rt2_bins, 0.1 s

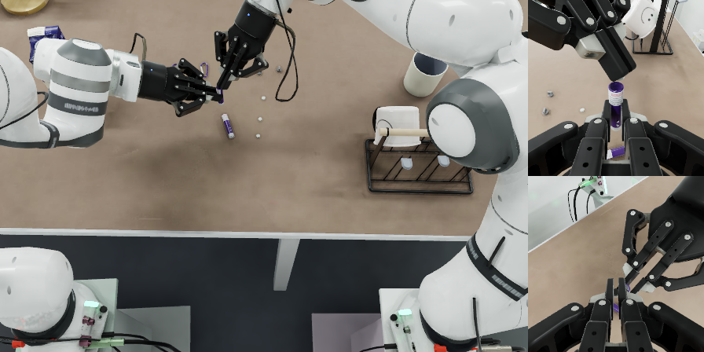R 424 55 175, -57 46 -68, 65 76 -3, 7. L 422 76 132, 6 -91 -41, -100 -7 0, 12. Camera -146 -27 998, 40 0 -91, 2 -100 1

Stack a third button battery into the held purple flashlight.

0 128 128 128 128 127 128 255 128 128 128 128 128 128 255
